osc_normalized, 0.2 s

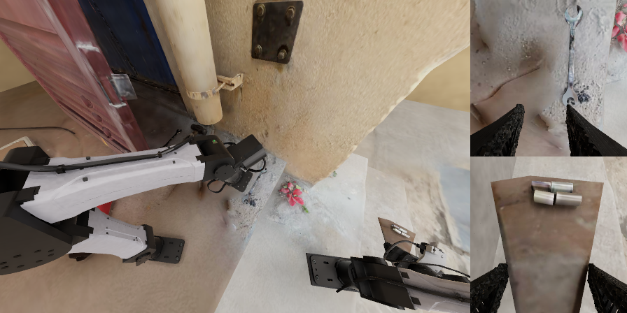R 88 -635 166, 63 -26 -73, -41 -91 -3, 83. L 237 36 420, 31 -12 -94, -44 -90 -3, 46. Camera 24 6 865, 58 10 -81, 10 -99 -5

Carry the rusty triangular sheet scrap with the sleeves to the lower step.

[0.003, -0.013, -0.165, 0.002, 0.008, -0.001, 0.09, 0.005, 0.002, 0.002, 0.003, 0.000, 0.008, 0.02]
